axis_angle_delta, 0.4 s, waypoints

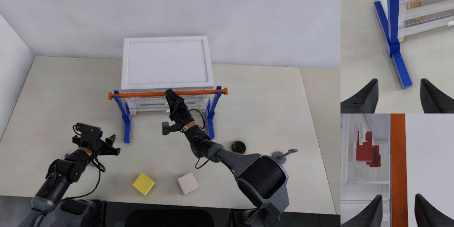R 402 17 231, 84 54 1, -1 -1 100, 34. L 248 235 187, 69 -19 -70, -23 -97 3, 43. Camera 10 -6 937, 41 2 -91, 5 -100 0

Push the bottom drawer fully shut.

right position: -2.1 -1.4 -0.3; rotation: -0.88 0.32 0.35 1.0; gripper: 3.5
left position: 2.6 -2.3 -2.0; rotation: 0.37 0.68 0.63 12.3; gripper: 4.5
